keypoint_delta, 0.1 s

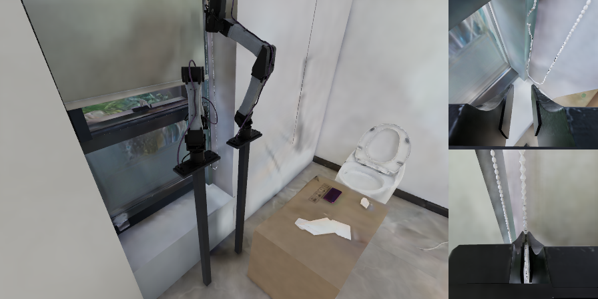R -65 28 1299, -9 -10 99, 99 4 10, 3. L -134 559 1193, 2 39 92, 100 1 -3, 26. Camera 1572, 0 52 85, 100 0 0

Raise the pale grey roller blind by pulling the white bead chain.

R497550502506523502497521501 L477471483474493508465494494
